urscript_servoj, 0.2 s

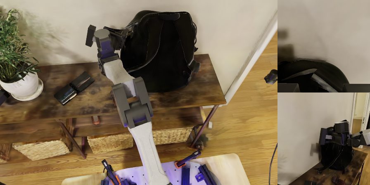R joints 13 144 117 18 33 -69, 681 22 324, 93 -35 -13, 1 -30 95, 17. Camera -70 93 999, 54 -9 -84, -16 -99 1
servoj([0.2196, 2.5191, 2.0458, 0.3199, 0.5785, -1.2032])
rq_move(195)

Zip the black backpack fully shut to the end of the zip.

servoj([0.2183, 2.5161, 2.0454, 0.3243, 0.5763, -1.2049])
